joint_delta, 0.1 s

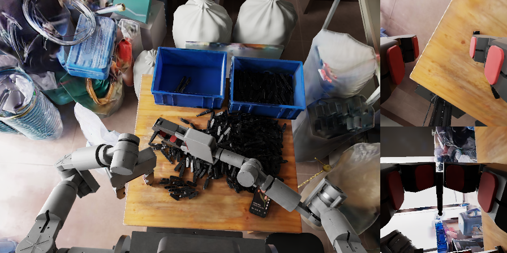R joints -52 83 29 -79 -106 -17 -128, 542 203 134, 38 91 -17, -8 -15 -98, 2. L joints -141 -85 155 -112 -64 127 -128, 301 275 39, -10 12 -99, 52 -84 -15, 106. Camera 41 17 1291, 41 3 -91, 6 -100 0

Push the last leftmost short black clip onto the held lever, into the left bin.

R510497496508533501476498 L499503499501500501502500
